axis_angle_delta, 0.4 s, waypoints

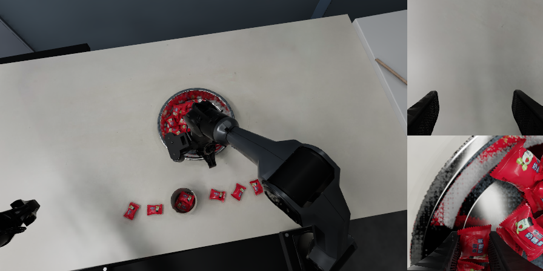R 324 -71 17, -1 0 -100, 99 16 -1, 27. L 202 367 160, 42 4 -91, 40 -90 14, 69. Camera 115 -43 760, 31 -5 -95, -18 -98 -1

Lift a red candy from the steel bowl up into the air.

right position: 0.0 0.0 0.0; gripper: 2.1
left position: 0.0 0.0 0.0; rotation: 0.93 0.33 0.16 0.1; gripper: 6.2
